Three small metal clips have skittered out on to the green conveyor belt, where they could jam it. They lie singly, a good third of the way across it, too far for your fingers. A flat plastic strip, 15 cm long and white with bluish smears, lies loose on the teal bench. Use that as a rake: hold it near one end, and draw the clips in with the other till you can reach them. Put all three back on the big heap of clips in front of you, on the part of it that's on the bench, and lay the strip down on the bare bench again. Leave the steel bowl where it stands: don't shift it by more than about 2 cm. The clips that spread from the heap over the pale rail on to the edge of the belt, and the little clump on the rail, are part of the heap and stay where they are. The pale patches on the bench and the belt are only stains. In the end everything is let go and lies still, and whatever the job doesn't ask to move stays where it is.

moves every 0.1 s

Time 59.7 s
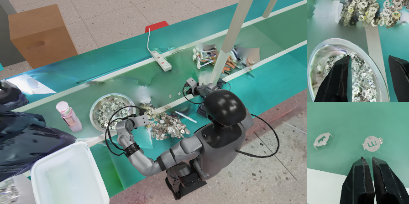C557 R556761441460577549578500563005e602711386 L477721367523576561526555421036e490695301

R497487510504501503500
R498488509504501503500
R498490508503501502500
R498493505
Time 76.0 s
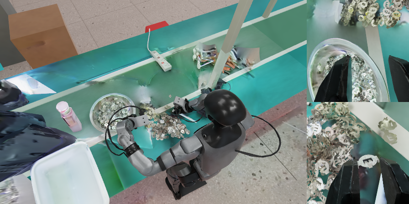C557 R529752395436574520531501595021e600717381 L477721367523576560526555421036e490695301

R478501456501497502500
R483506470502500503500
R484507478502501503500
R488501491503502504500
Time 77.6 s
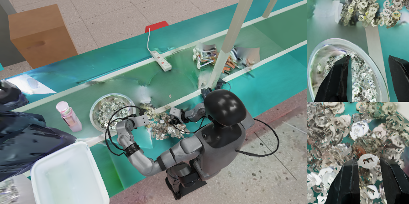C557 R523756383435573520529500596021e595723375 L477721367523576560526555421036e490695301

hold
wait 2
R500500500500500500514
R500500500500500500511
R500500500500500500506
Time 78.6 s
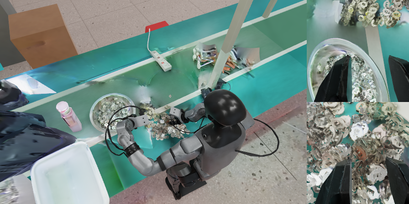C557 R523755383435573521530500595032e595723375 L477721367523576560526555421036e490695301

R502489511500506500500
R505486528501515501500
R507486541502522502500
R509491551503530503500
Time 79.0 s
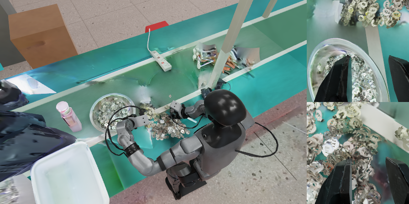C557 R524751394438570535548498588032e594723375 L477721367523576560526555421036e490695301

R511497552502534503500
R511500553503536504500
R512501555504537504500
R513505556504536503500
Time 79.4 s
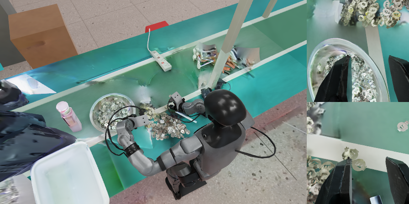C557 R527750411455566560580500560032e589724372 L477721367523576560526555421036e490695301

R513508555504534503500
R511511546504526501500
R510512536503518500500
R506508521502509500500
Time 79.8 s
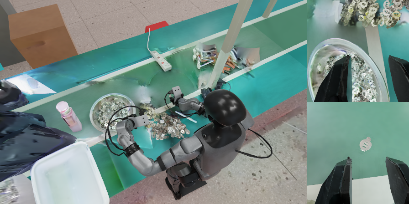C557 R531754426474564573594500534032e584722372 L477721367523576560526555421036e490695301

R502503509502503500500
R499499502
R498498501
R498499500
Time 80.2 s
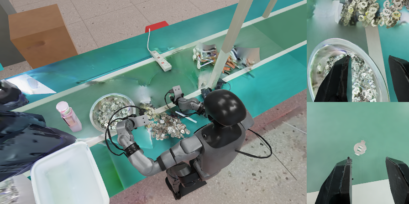C557 R531754428475563573595500532032e583722373 L477721367523576560526555421036e490695301

R498499500
R498499500
hold
hold
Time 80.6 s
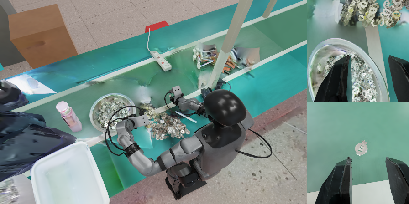C557 R531754427475563574595499533032e583721373 L477721367523576560526555421036e490695301

hold
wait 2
R495507507
R491514514
R491521516500499500500
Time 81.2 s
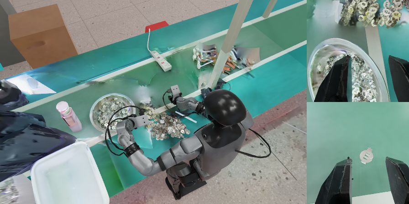C557 R528756430474562574594500534032e580719374 L477721367523576560526555421036e490695301

R495525513
R500523508
R502519503
R503512501500501499495
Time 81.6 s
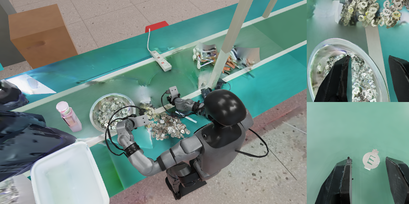C557 R527762433473561574594500534032e575716375 L477721367523576560526555421036e490695301

R503507500500500499495
R503506497498500499495
R501506496498499499495
R502507496498500499495
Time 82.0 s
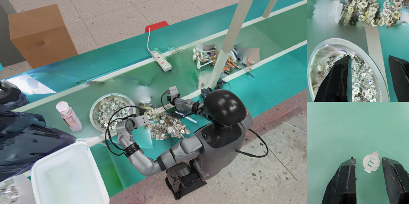C557 R527762434473560575594500534024e575716375 L477721367523576560526555421036e490695301

R502507497498500499495
R503507497498500498495
R502507496498500498495
R502506496498500499495
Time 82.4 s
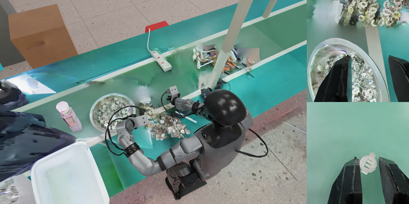C557 R527762434474560575594500533018e575715375 L477721367523576560526555421036e490695301

R502506496498500499495
R501506496
R501505496
R501505496
R501505497
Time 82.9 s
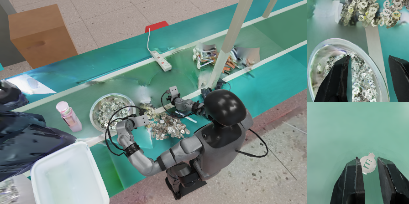C557 R527762434474560576594499533016e575716375 L477721367523576560526555421036e490695301

R501505497
R501505497
R501505497
R501505497
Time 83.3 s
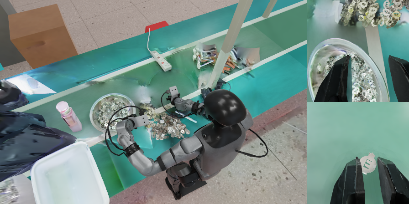C557 R527762434474560576594499533016e574715375 L477721367523576560526555421036e490695301

R501505497
R501505497
R501505497
R501495496498499499495
R501485495498498499508
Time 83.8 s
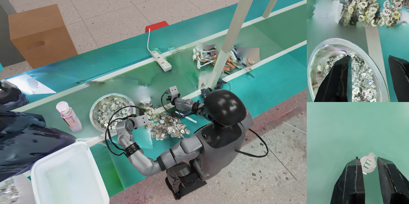C557 R527762433473562574594499535016e576716375 L477721367523576560526555421036e490695301

R500469487498495499500
R496453483500491500500
R491451475501484502500
R490461466501479502500
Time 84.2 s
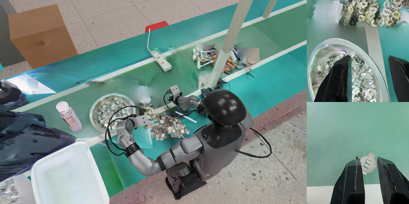C557 R528753425467566567588497547016e584720375 L477721367523576560526555421036e490695301

R492477459500476501500
R492484457500474501500
R492488457499474501500
R493490456498474501500
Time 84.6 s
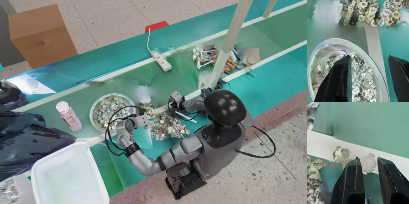C557 R527751410451570552570496571016e591722375 L477721367523576560526555421036e490695301

R492491455498474501500
R493492455498474501500
R494493455497474500500
R495494456497475500500
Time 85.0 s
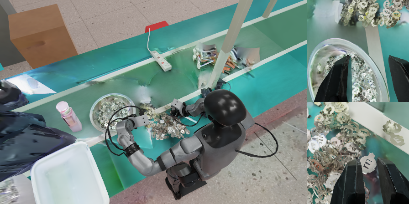C557 R526752393440574531543498590016e595722375 L477721367523576560526555421036e490695301

R495499459498481501500
R494504463499487502500
R495507470500494503500
R494507478501499504500
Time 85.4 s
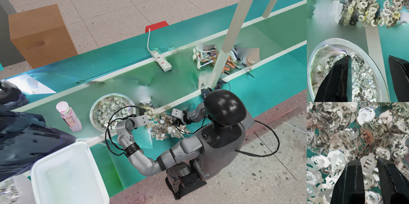C557 R527756379438576517527500596016e596724374 L477721367523576560526555421036e490695301

R494501491502502505500
R493495501502502505500
R495494503501501503500
R496494503500502503500
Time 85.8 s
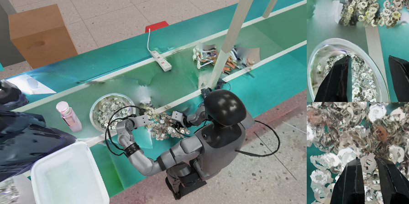C557 R526757377437575518527499596016e597725372 L477721367523576560526555421036e490695301

R496494504501502503500
R496494505501502503500
R496494504500502503500
R497495503
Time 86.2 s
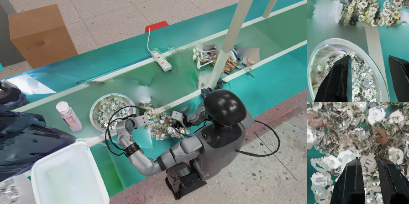C557 R525757377436574519528500596016e597725372 L477721367523576560526555421036e490695301

R498496503
R499498501
hold
hold
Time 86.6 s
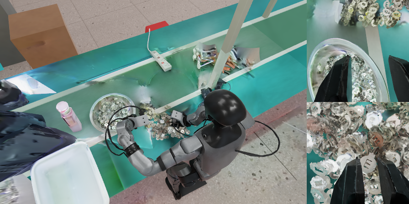C557 R525756378435573520529500596016e597725372 L477721367523576560526555421036e490695301

hold
hold
R500500500500500500517
R500500500500500500517
R500501500500500500510
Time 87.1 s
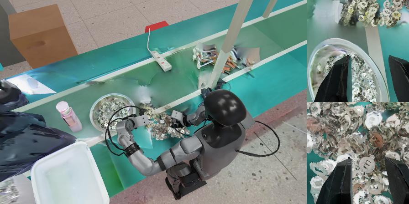C557 R525756378435573520529500596032e597725372 L477721367523576560526555421036e490695301

hold
hold
hold
hold
R503491501
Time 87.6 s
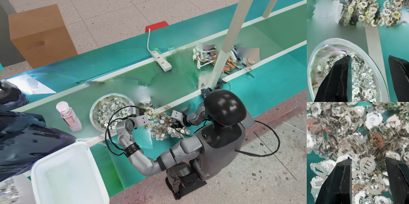C557 R525756378435573520529500596032e597725372 L477721367523576560526555421036e490695301

R506482502
R514466504501499502500
R521455505501499504500
R520458504501498504500
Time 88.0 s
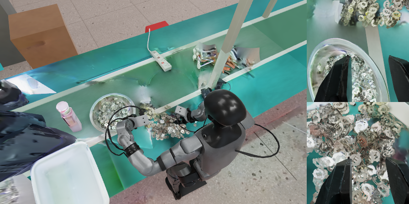C557 R530744380433571522530499595032e598724374 L477721367523576560526555421036e490695301

R517468502500498502500e511486519
R510483500e510487517
R504493497
R499498494497499501500
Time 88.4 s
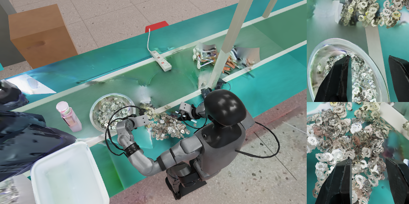C557 R533738381432571522529498596032e600720378 L477721367523576560526555421036e490695301

R499499498
hold
hold
hold
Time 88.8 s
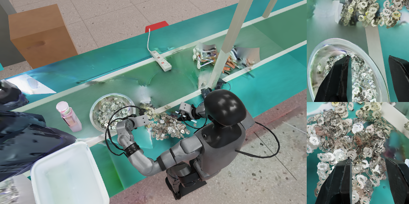C557 R533738380432571521529499596032e600720378 L477721367523576560526555421036e490695301

hold
hold
R508505500500495497500
R517509500500490494500
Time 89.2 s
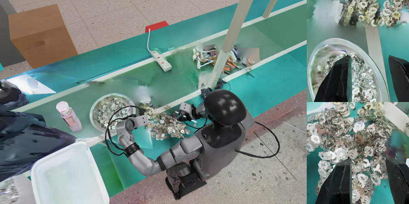C557 R534739380433572518525500597032e602719379 L477721367523576560526555421036e490695301

R531515501501482489500
R538519500502476487500e534472517
R543522501502474484500e539462519
R542522500502473485500
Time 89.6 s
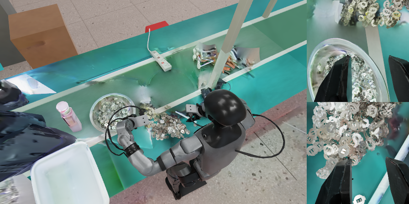C557 R548745380444583501497497600032e613710384 L477721367523576560526555421036e490695301

R540522496500472486500
R542522499501472485500
R533518499501476488500
R527516499501481490500
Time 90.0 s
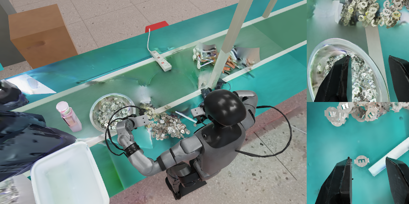C557 R562752379460591486466500594032e620698386 L477721367523576560526555421036e490695301

R516510500501490494500
R508505503502496497500
R503501503
R502500504
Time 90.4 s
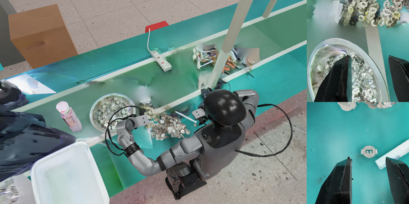C557 R564754378465592483460502592032e621697387 L477721367523576560526555421036e490695301

R501500504
R501500505
R501500504
R501500503
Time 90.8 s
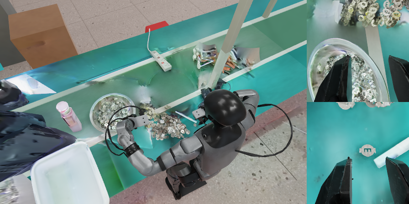C557 R565754379465592484460501592032e621696387 L477721367523576560526555421036e490695301

R501500502
hold
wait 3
R497509498500499501495
R493518496500499501495
